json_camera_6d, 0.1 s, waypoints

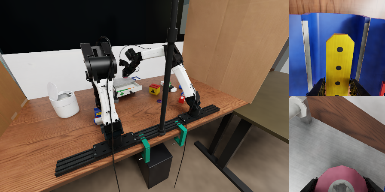R -164 -178 979, -57 42 71, 44 -57 69, 43. L -250 94 720, 4 89 46, 36 42 -84, 21. Camera 528, 0 -86 -51
{"right": {"position": [-0.164, -0.178, 0.979], "rotation": [-0.692, -0.709, -0.140, 0.444, -0.569, 0.692], "gripper": 0.043}, "left": {"position": [-0.250, 0.094, 0.720], "rotation": [0.932, -0.194, 0.305, 0.360, 0.416, -0.835], "gripper": 0.021}}

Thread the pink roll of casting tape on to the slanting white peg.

{"right": {"position": [-0.176, -0.170, 0.933], "rotation": [-0.719, -0.388, -0.577, 0.021, -0.842, 0.540], "gripper": 0.032}, "left": {"position": [-0.269, 0.021, 0.723], "rotation": [0.933, -0.181, 0.311, 0.360, 0.470, -0.806], "gripper": 0.015}}
